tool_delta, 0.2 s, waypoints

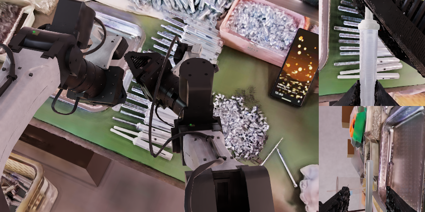R -52 692 404, -67 24 70, 25 96 -8, 40. L -78 689 326, 43 89 12, 88 -39 -28, 15. Camera 813, 0 91 41, 100 0 0

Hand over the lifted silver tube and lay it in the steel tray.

R496503465498496501501 L502494500503500500485
